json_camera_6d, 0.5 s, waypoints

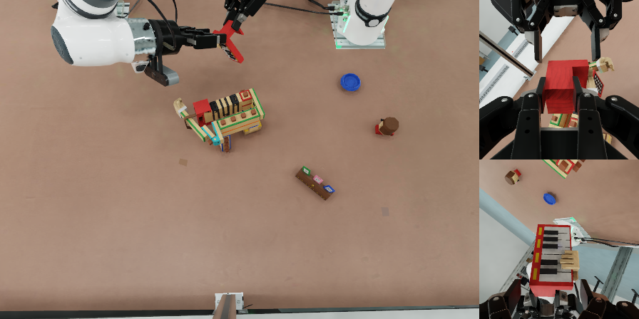R -60 -309 795, 78 -26 56, -61 -44 65, 71. L -18 -339 798, -45 88 13, -60 -41 69, 31. Camera 1050, 2 -32 -95
{"right": {"position": [-0.060, -0.309, 0.795], "rotation": [-0.083, 0.859, 0.505, -0.614, -0.443, 0.653], "gripper": 0.071}, "left": {"position": [-0.018, -0.339, 0.798], "rotation": [-0.663, -0.232, -0.712, -0.598, -0.410, 0.689], "gripper": 0.031}}

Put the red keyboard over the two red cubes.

{"right": {"position": [-0.059, -0.308, 0.794], "rotation": [-0.085, 0.858, 0.506, -0.615, -0.445, 0.651], "gripper": 0.009}, "left": {"position": [-0.018, -0.338, 0.797], "rotation": [-0.663, -0.230, -0.713, -0.599, -0.408, 0.689], "gripper": 0.000}}
